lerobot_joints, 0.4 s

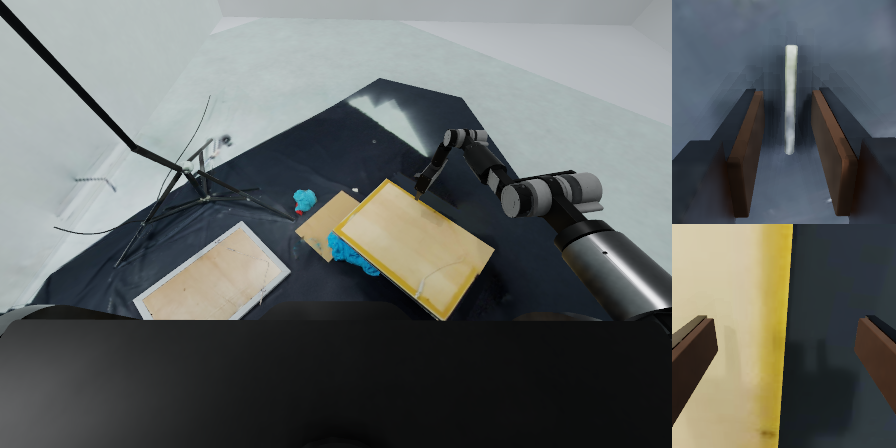R joints 166 -88 -104 2 15 74 -53, 760 -373 133, 0 0 -100, 77 -64 0, 58. L joints -57 -88 46 -108 -24 85 23, 100 737 19, 0 -1 -100, 31 -95 1, 19. Torso joints 76. Base. Camera 136 1 929, 51 0 -86, 0 -100 0
{"right_j1.pos": 165.6, "right_j2.pos": -87.8, "right_j3.pos": -104.4, "right_j4.pos": 1.6, "right_j5.pos": 15.4, "right_j6.pos": 74.2, "right_j7.pos": -53.0, "right_grip.pos": 78, "left_j1.pos": -57.0, "left_j2.pos": -88.2, "left_j3.pos": 45.7, "left_j4.pos": -107.8, "left_j5.pos": -24.0, "left_j6.pos": 84.5, "left_j7.pos": 23.5, "left_grip.pos": 26, "t1.pos": 75.9, "forward.pos": 0.0, "left.pos": 0.0, "turn_left.pos": 0.0}

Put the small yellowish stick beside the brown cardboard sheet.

{"right_j1.pos": 165.6, "right_j2.pos": -87.8, "right_j3.pos": -104.4, "right_j4.pos": 1.6, "right_j5.pos": 15.4, "right_j6.pos": 74.2, "right_j7.pos": -53.0, "right_grip.pos": 78, "left_j1.pos": -57.7, "left_j2.pos": -88.7, "left_j3.pos": 45.1, "left_j4.pos": -107.4, "left_j5.pos": -23.5, "left_j6.pos": 84.7, "left_j7.pos": 24.5, "left_grip.pos": 25, "t1.pos": 75.9, "forward.pos": 0.0, "left.pos": 0.0, "turn_left.pos": 0.0}
